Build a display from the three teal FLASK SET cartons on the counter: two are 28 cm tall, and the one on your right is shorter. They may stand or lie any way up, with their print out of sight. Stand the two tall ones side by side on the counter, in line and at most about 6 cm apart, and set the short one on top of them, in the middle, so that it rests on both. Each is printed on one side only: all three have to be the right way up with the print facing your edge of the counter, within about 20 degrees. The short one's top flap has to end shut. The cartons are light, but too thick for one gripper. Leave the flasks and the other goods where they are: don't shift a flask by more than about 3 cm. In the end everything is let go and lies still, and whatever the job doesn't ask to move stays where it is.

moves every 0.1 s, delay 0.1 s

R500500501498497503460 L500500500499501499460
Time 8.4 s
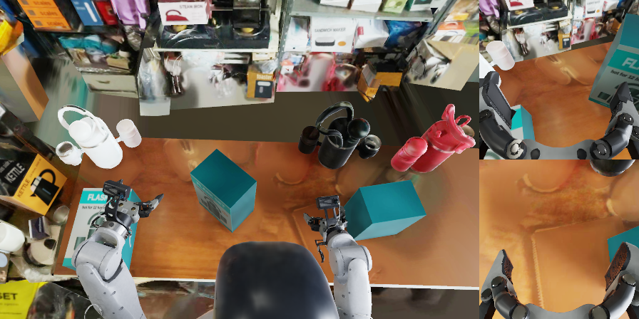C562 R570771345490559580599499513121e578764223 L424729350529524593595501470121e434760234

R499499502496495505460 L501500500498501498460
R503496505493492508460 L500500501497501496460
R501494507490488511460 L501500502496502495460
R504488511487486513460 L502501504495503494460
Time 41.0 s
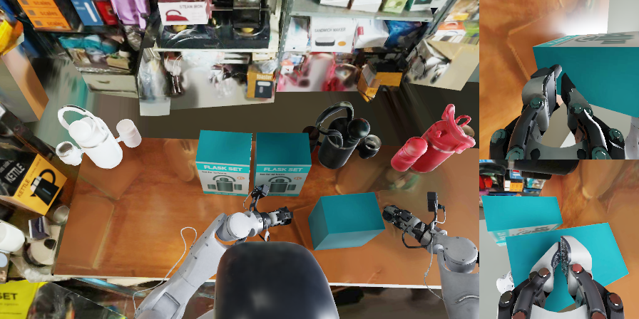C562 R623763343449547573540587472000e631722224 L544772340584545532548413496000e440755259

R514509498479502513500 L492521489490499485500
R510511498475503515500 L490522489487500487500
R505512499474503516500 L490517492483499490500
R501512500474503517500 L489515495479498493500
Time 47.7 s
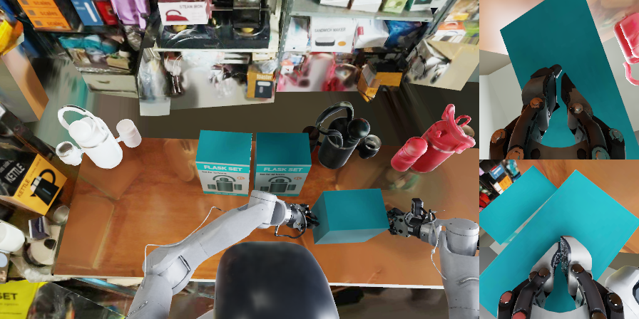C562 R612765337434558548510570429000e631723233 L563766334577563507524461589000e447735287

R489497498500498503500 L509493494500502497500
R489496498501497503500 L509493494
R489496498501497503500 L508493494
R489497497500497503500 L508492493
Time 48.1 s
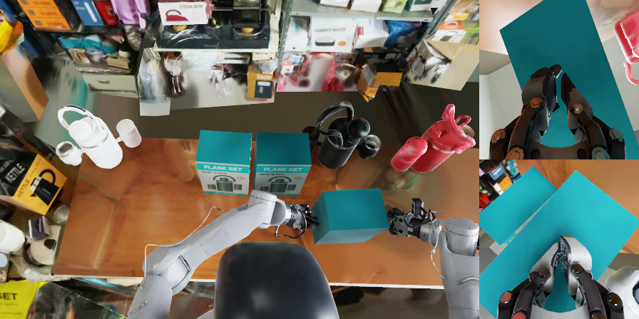C562 R612765337434558548510570429000e631723232 L563766334578563507524461589000e446735288

R486488496503496502500 L506483493503502498500
R483478496507495502500 L503475492506503498500
R478465494513492501500 L498462491512504497500
R473459492517490500500 L494454490516506497500e475484511
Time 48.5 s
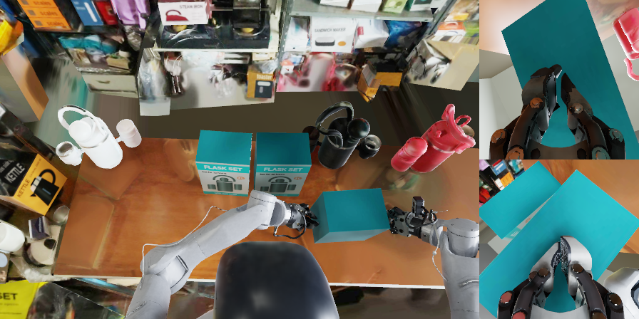C562 R610758337433554551513576437000e631722229 L561760333577563511527453584000e442733289

R468455490521489498500 L489447489521507498500e469478513
R465454488524488497500 L486446488525508499500
R463456488526487496500 L485449487526509499500
R463458488526487495500 L484453487526509500500
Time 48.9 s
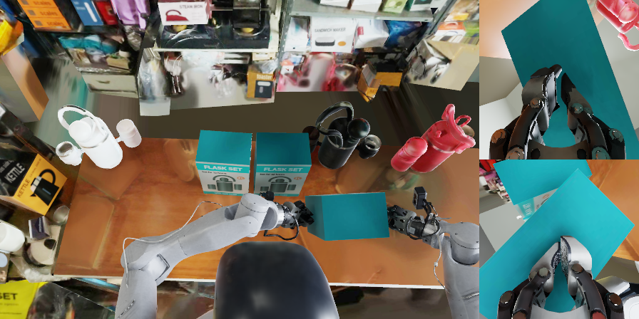C562 R602742335430543557525589463000e630724224 L554744332578559522532432566000e432727292

R462459489526488495500 L483456489526509500500e468471506
R462461489527488495500 L483458489526509500500e468468505
R462465491527489494500 L483463492526508501500
R463467493527490493500 L484466492525509502500
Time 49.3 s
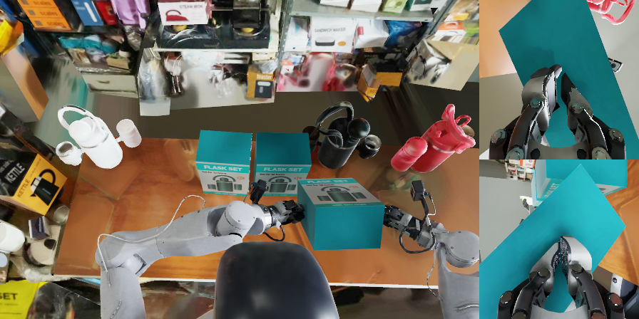C562 R592727334426528561537593502000e627730220 L544728332579550536539414532000e419717293

R464469496527490493500 L483469494525509502500
R464471497527490492500 L483471495526509502500
R464473499527491492500 L483474497525508503500
R464472501527492492500 L482474500525508503500
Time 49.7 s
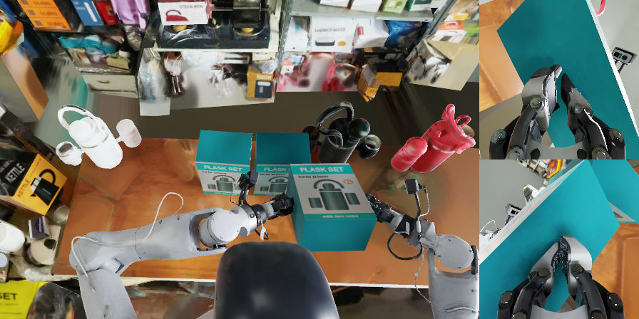C562 R581716334423515562547579539000e624734222 L535717333581538545545411495000e407708290

R465473503527492491500 L482473503526508503500
R464473505527492491500 L482473505526508504500
R465473508527493491500 L482473508526508504500
R464473509527494491500 L481474510526507504500
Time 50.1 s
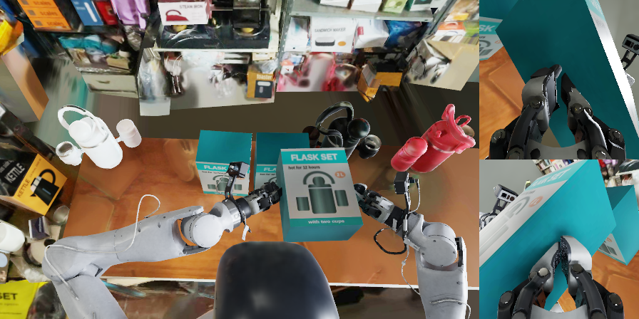C562 R570704339420501560554546570000e623736230 L525705338583523551548425455000e396699284

R464474512527494490500 L481475514526506504500
R464474514527494490500 L482476516526506504500
R464475516527495491500 L482477518526506505500e492498491
R464476518527495491500 L482479520526506505500e495501493
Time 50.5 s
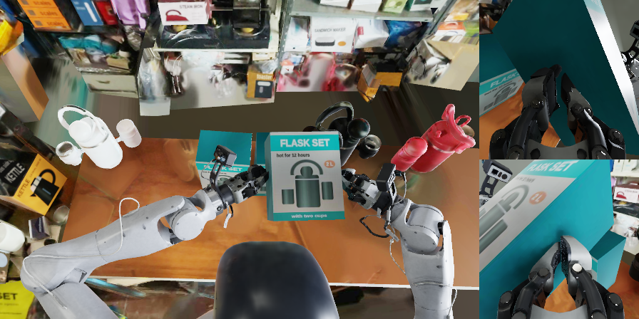C562 R561696346418494558557512582000e620738241 L516696346585510552549448431000e391695280

R464480520528495491500 L482483523526506504500
R464482522528495492500 L483487525526505505500
R464488525527495492500 L482493528525505505500
R464490527527496492500e464502541 L483496529525505505500
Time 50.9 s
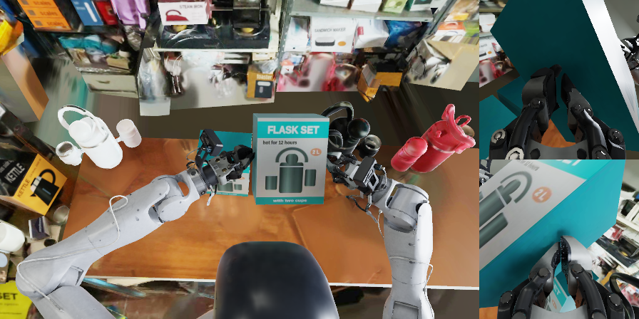C562 R551690359415485551553465578000e608741259 L505689360588495548547486413000e390696278

R464495529526497493500e479490534 L483502532526504505500
R465501529526497491500 L484507533526503505500e516515515
R465509532526497490500 L484513534525503505500e520518518
R464511534528497490500e495470533 L483513535524503504500
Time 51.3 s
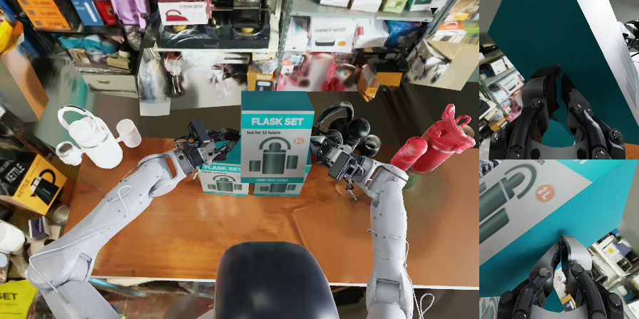C562 R543689371414479546549438562000e601739271 L497689372589484542544520413000e394698282

R466514532525498490500e498467530 L486514532520502504500
R471518526520499490500 L490514526517502503500
R479514518513499493500 L498513516512502503500
R482511511508498496500 L501512511508502502500
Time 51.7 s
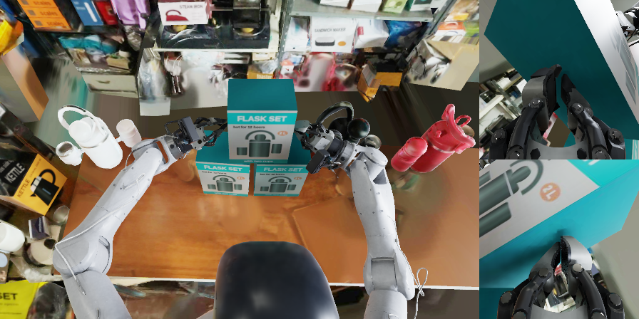C562 R534694384412475540540415536000e598730281 L489695386590477536543548423000e403702290

R486505503504498498500 L505506503504502501500
R489502499 L508503499
R491499496 L510501496
R491499496 L510501495
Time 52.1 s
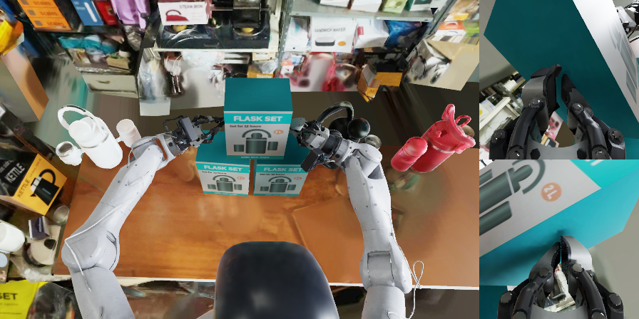C562 R533696386411475539538414533000e596728284 L488696389590476535543551425000e406703292

R491500496 L510501495
R491500496 L510501495
R491500496 L510501495
R491500495 L510501495
R491499495 L510501495
R491499496 L510501495
R491499496 L510501495500503500500
R491500495 L510501495500503500500
R491500495 L510501495
R491500495 L510501494
R491500496 L510501494
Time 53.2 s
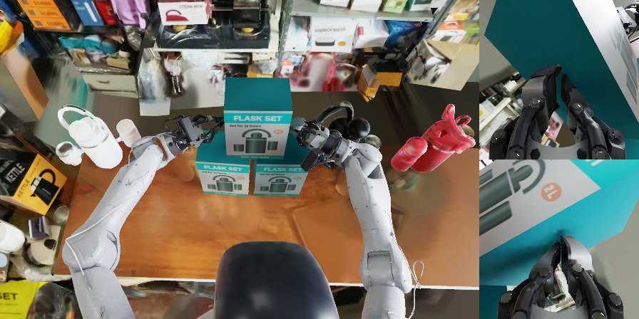C562 R533696386411475539538414533000e596728284 L488696389590475535543551425000e407703292

R492507495502498500500 L509508494502503501500
R492515494504498500500 L508515493503504502500
R492521494503498500500 L508520495503503502500
R492520494503499500500 L507520496503502501500
R493516494503499500500 L507516495502503501500
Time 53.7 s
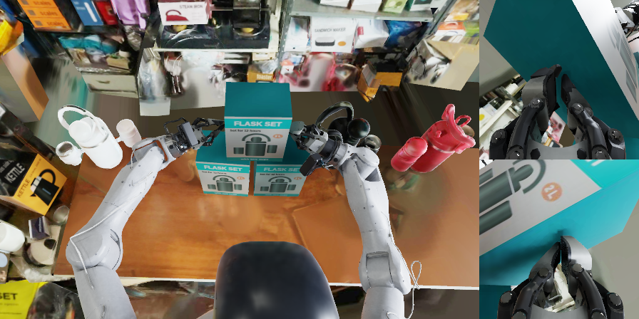C562 R533700385412473538539412528000e596729283 L488700388591475532541555427000e408704292

R493513495 L506514495502503501500
R495508496 L505508497
R497506497 L503506498
R505504497 L495505498
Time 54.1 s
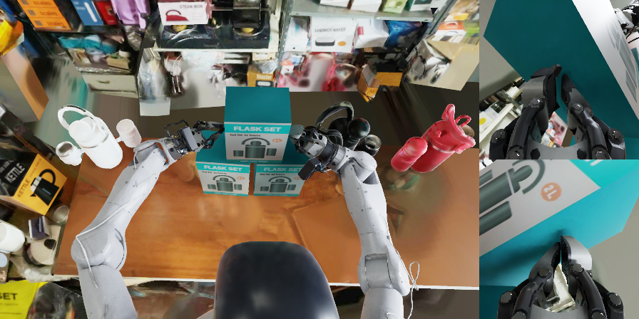C562 R533703384412471537540412526000e596731282 L487703387592474530540558429000e410705293

R514503498 L486504498
R524502500 L477503500
R530499501 L470500502
R520498501 L481500502
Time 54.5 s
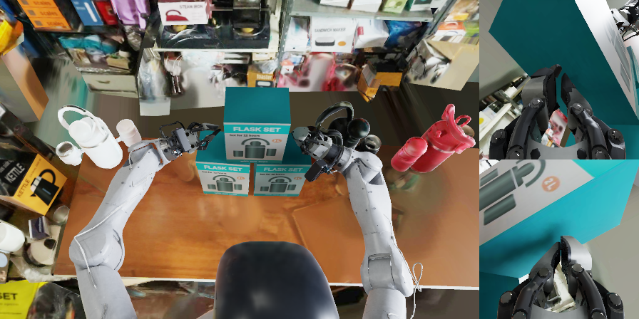C562 R538704383411472536539412527000e597730282 L482703386592474528538557427000e409705293

R509498501 L492501502
hold
hold
R501499499501500500540 L493501493499500501540
R501499499501500500540 L486501486499500501540
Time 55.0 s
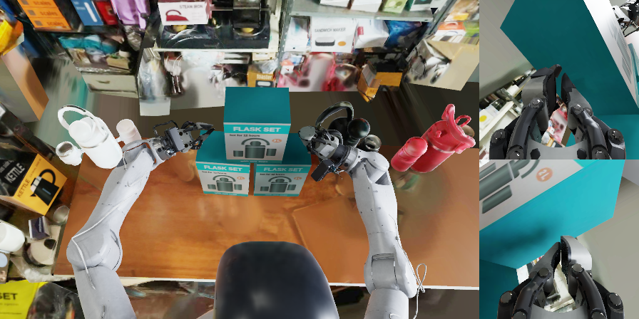C562 R542704383411472536539412527009e599729281 L478703386592475529538557428009e405704290

R503501493500500500540 L476499474500499500540
R504502488500500500540 L471499465500499500540
R512506470500500500540 L469496452500500500540
R517508453500500500540 L471494444500500500540
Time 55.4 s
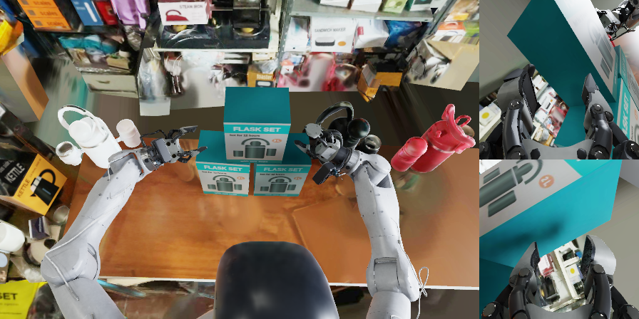C562 R543704379411472536539412526063e602731277 L469702375592475529539558428062e394702281

R523512441500500500540 L482496446499500500540
R523513436500500499536 L492499453499500500536
R521513442499501499522e539497441 L502508464499501500522e486500471
R518512450499500499509e535488448 L504517474499500501509e492504480
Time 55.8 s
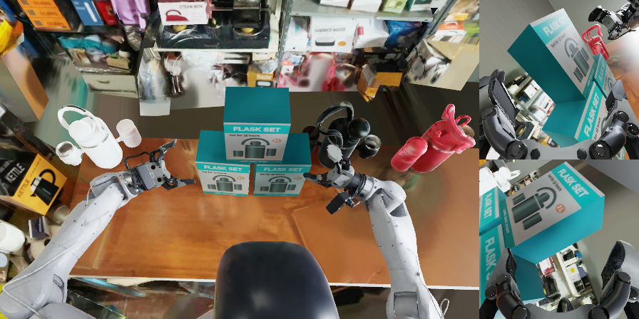C562 R551706357411470536540412526116e615737257 L463700355592474529539558428115e381699264

R511511469 L504522485
R505507484 L502523493
R502502494 L501515497
R501501498 L500507499
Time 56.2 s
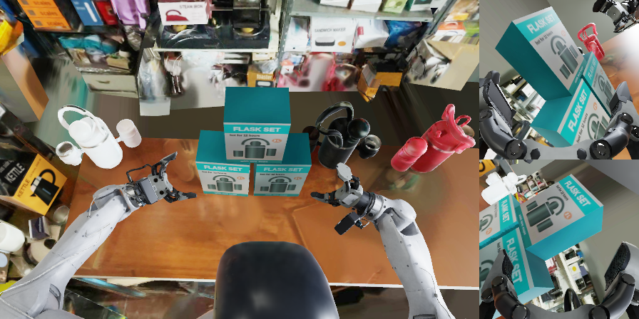C562 R554709346411472536539412527120e622734245 L464707350592475529538558428120e379700260

L499502501
hold
hold
hold
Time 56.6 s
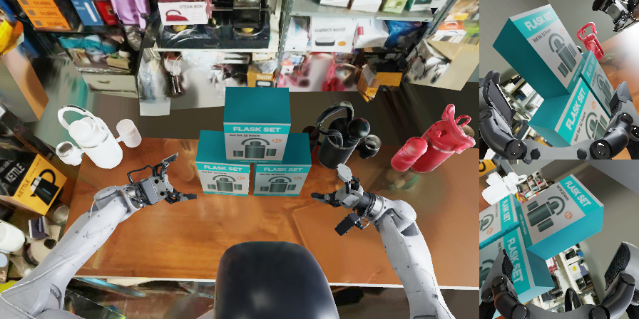C562 R554709346411472536539412527120e623734245 L464708350592475529538557428120e379701260

hold
hold
hold
hold
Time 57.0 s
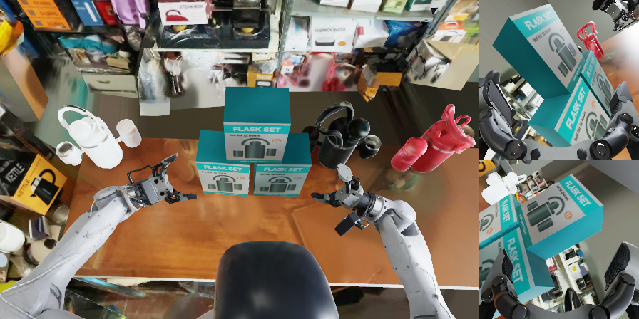C562 R555709346411472536539412527120e623734245 L464708350592475529538557428120e379701260

hold
hold
hold
hold
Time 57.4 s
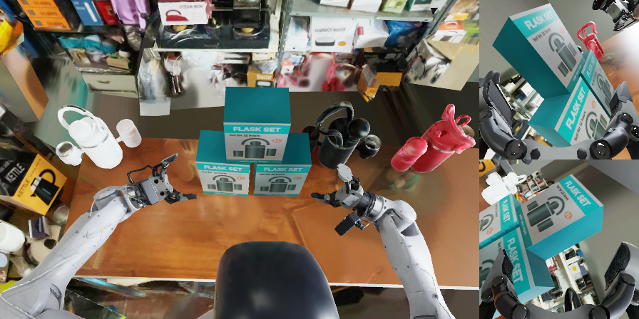C562 R555709346411472536539412527120e623734245 L464708350592475530538557428120e379701260

done
